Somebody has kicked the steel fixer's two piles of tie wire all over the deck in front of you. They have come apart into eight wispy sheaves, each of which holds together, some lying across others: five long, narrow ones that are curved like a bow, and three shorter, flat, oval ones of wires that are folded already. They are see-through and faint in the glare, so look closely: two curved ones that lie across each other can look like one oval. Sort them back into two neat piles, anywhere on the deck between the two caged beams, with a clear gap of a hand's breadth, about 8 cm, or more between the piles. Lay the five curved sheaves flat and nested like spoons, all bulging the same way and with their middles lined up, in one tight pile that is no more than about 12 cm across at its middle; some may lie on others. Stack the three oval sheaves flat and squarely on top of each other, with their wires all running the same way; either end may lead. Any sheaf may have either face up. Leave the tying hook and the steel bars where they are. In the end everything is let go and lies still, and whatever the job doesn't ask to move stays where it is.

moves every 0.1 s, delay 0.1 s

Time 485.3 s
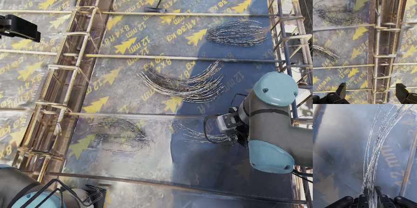C565 R556673301500600500477500597014 L419588335504589546401498514087

R500493501
R500496501
R500498501
hold
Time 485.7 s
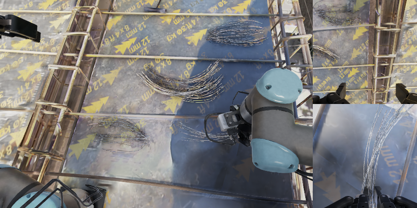C565 R556671301500600500477500597014 L419588335504589546401498514087

hold
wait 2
R492501511499503501490
R484501521499506501490
R470500540498512501490
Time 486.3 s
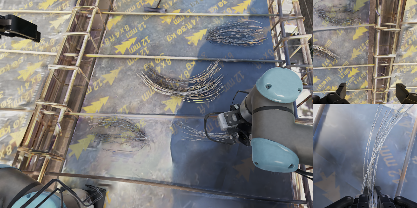C565 R556671301500600500478500598014 L419588335504589546401498514087

R458500556498516501490
R448499569497519501490
R441499577497521501490
R437499581497522501490
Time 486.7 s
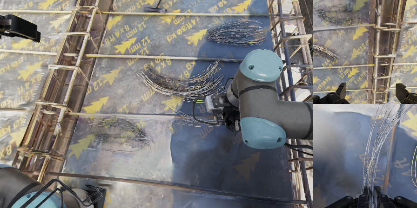C565 R547670313499600498490501599014 L419588335504589546401498514087

R435500582496523501490
R434500583496523501490
R434500583496524501490
R436501580496523501490
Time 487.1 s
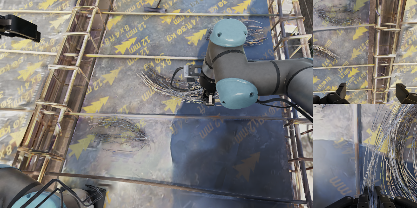C565 R532670334498600496509504600014 L419588335504589546401498514087

R439502577496522501490
R448512566497518500490
R456522555497515500490
R470531537498510500490
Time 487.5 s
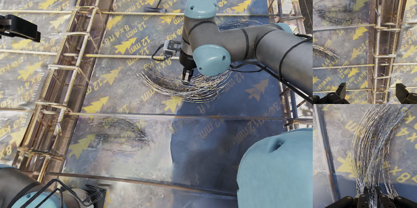C565 R516671354496600494528507596014 L419588335504589546401498514087

R481537523498507500490
R490534512499504500490
R495528506
R498520502
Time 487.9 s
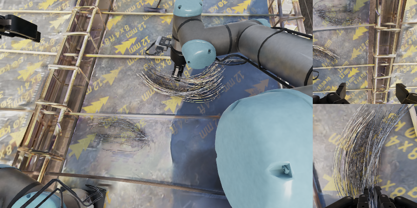C565 R512679360496600493533508594014 L419588335504589546401498514087

R499513501
R500508499500500500514
R500505499500500500513
R500503499499500500513
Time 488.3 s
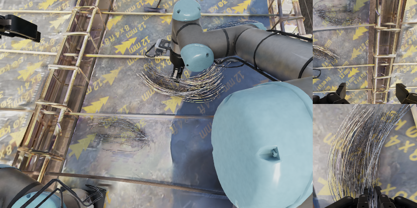C565 R511682360496600493534508594014 L419588335504589546401498514087

R500502499499500500513
R500502499499500500506
hold
hold
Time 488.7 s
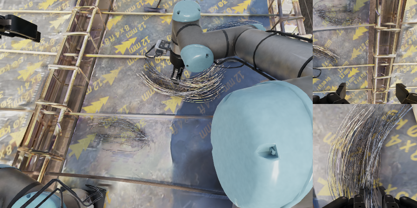C565 R511682360496600492534509594027 L419588335504589546401498514087

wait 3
R500486501
R501474502
R493461489501499500509
R484450475502498500509
R472461454503497499516
